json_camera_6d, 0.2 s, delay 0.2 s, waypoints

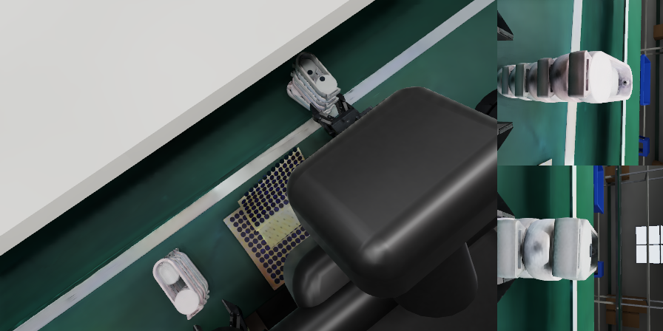R 199 -176 927, -59 -73 35, 80 -59 11, 53. L -90 355 809, -58 -57 58, 75 -65 12, 80. Camera 945, 0 -17 -99
{"right": {"position": [0.199, -0.176, 0.927], "rotation": [-0.126, -0.341, -0.932, 0.800, -0.591, 0.108], "gripper": 0.053}, "left": {"position": [-0.090, 0.355, 0.809], "rotation": [-0.308, -0.508, -0.804, 0.753, -0.647, 0.120], "gripper": 0.080}}

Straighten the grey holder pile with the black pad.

{"right": {"position": [0.202, -0.176, 0.927], "rotation": [-0.149, -0.325, -0.934, 0.688, -0.712, 0.138], "gripper": 0.013}, "left": {"position": [-0.089, 0.355, 0.809], "rotation": [-0.312, -0.512, -0.800, 0.751, -0.649, 0.123], "gripper": 0.080}}
